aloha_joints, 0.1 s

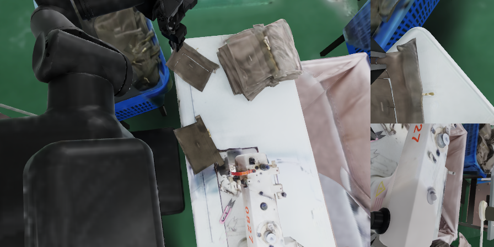R joints 54 -9 -42 -159 -23 47 30, 260 -328 215, 80 21 -57, 27 -96 1, 107. L joints 46 46 44 -103 137 58 71, 177 505 71, 5 -5 -100, 75 -66 7, 9. Camera 161 40 834, 2 18 -98, 99 -11 0
[0.804, 0.804, 0.768, -1.799, 2.398, 1.015, 1.244, 0.09, 0.940, -0.149, -0.727, -2.780, -0.405, 0.828, 0.529, 1.00]

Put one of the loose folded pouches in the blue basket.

[0.984, 0.811, 0.964, -1.956, 2.618, 0.922, 1.395, 0.00, 0.940, -0.149, -0.727, -2.780, -0.405, 0.828, 0.529, 1.00]
